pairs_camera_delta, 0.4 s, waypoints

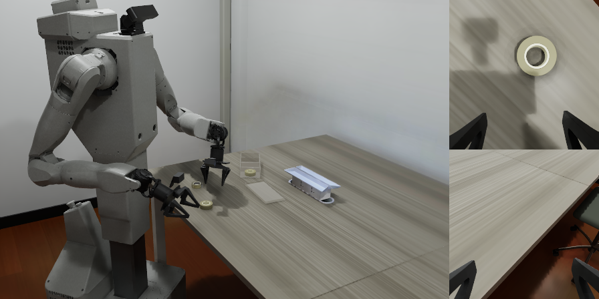R -117 213 1641, 86 47 -17, -34 31 -89, 89. L -44 139 1984, -10 99 3, -96 -10 26, 70. Camera 901, 0 -94 -34

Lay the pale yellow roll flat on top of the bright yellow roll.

L: position x=-25 y=+22 z=-48 rotation rx=-0.8 ry=+1.9 rz=+0.4 grip=+8
